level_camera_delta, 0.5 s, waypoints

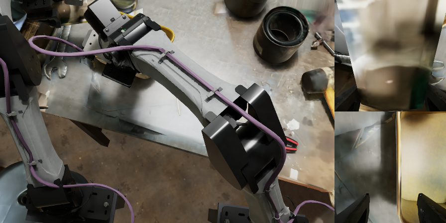R -107 680 308, -22 95 23, 39 -14 91, 49. L -272 658 444, 15 99 0, 4 -1 -100, 65. Camera 785, 0 96 27, 100 0 0

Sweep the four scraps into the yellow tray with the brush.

R488511513506502502499 L500500500500500500459
